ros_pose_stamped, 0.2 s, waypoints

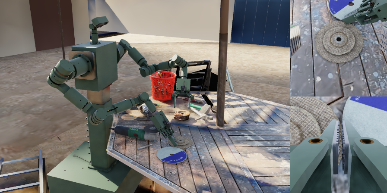R 621 -195 28, 64 -16 -75, -25 -97 0, 3. L 614 -20 194, 13 -75 -64, -99 -17 -1, 83. Camera 937 -1618 861, -32 88 -34, 94 34 0
right_pose: {position: {x: 0.6207, y: -0.1953, z: 0.0282}, orientation: {x: 0.929, y: -0.116, z: 0.348, w: 0.045}}
right_gripper: {position: 0.0030}
left_pose: {position: {x: 0.6143, y: -0.0198, z: 0.1939}, orientation: {x: 0.693, y: -0.585, z: 0.324, w: 0.270}}
left_gripper: {position: 0.0830}

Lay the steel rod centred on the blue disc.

right_pose: {position: {x: 0.6185, y: -0.1962, z: 0.0374}, orientation: {x: 0.929, y: -0.116, z: 0.348, w: 0.045}}
right_gripper: {position: 0.0258}
left_pose: {position: {x: 0.6143, y: -0.0197, z: 0.1939}, orientation: {x: 0.693, y: -0.585, z: 0.324, w: 0.269}}
left_gripper: {position: 0.0852}
